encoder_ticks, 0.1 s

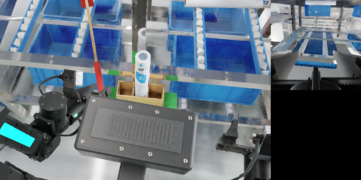R joints 1 3 -1 0 1 -3, 247 -257 185, 100 -1 -7, 1 100 -4, 86. L joints -15 94 7 63 9 -26, 311 138 57, 83 -40 -39, 19 86 -47, 54. Camera 6 -24 767, 41 8 -91, 19 -98 0
2060,2086,2042,2051,2063,2010,86,1882,3116,2126,2766,2148,1755,54

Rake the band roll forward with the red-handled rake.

2060,2086,2042,2051,2063,2010,86,1895,3079,2119,2703,2124,1647,51
